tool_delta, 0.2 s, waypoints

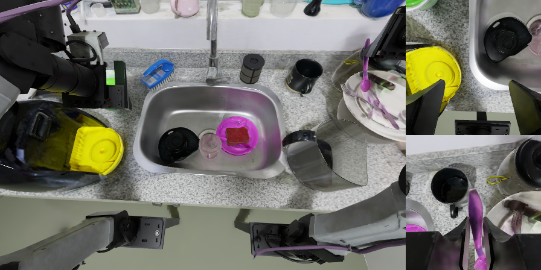R 452 316 401, 13 57 81, 99 1 -16, 18. L -243 343 257, 0 85 53, 100 2 -4, 87. Camera 715, -2 90 43, 100 2 0

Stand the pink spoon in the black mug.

R498501502500498500482 L493492484498498500501
